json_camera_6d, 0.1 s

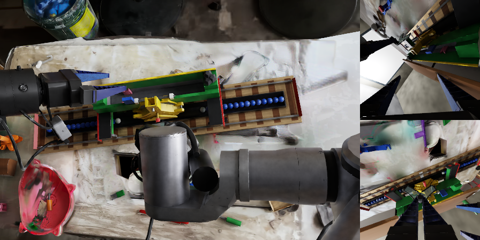R -31 25 755, -4 -11 99, -98 -18 -6, 11. L -145 -81 745, 86 -10 50, -50 -35 79, 102. Camera 855, -17 -26 -95
{"right": {"position": [-0.031, 0.025, 0.755], "rotation": [-0.180, 0.978, 0.100, -0.983, -0.175, -0.057], "gripper": 0.011}, "left": {"position": [-0.145, -0.081, 0.745], "rotation": [-0.095, 0.930, 0.355, -0.500, -0.353, 0.791], "gripper": 0.102}}

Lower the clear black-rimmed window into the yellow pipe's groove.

{"right": {"position": [-0.049, 0.022, 0.778], "rotation": [0.048, 0.979, 0.199, -0.996, 0.033, 0.077], "gripper": 0.000}, "left": {"position": [-0.145, -0.081, 0.745], "rotation": [-0.095, 0.930, 0.356, -0.501, -0.354, 0.790], "gripper": 0.103}}
